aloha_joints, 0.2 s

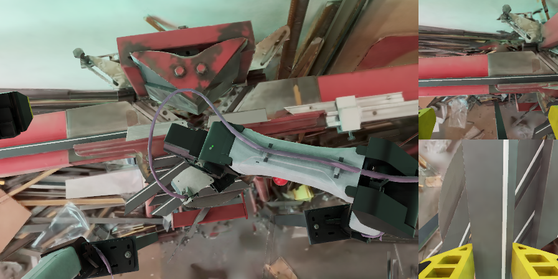R joints 62 107 77 -58 -4 -57, 156 -1 71, -5 5 -100, 88 48 -2, 27. L joints 12 76 98 -83 6 12, 272 353 326, 48 0 -87, -1 -100 -1, 94. Camera 58 24 824, 23 -3 -97, -14 -99 0
[0.213, 1.330, 1.707, -1.454, 0.103, 0.201, 1.00, 1.074, 1.874, 1.339, -1.010, -0.071, -0.994, 0.29]

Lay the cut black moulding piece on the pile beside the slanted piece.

[0.213, 1.330, 1.707, -1.454, 0.103, 0.201, 1.00, 1.080, 1.887, 1.342, -0.984, -0.065, -0.981, 0.00]
